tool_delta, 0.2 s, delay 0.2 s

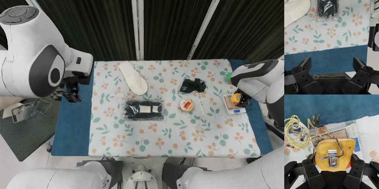R 542 806 316, -1 100 -1, -16 -2 -99, 64. L -230 530 251, 0 100 0, -6 0 -100, 85. Camera 857, 0 92 39, 100 0 0

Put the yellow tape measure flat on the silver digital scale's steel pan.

R502492523502501500460
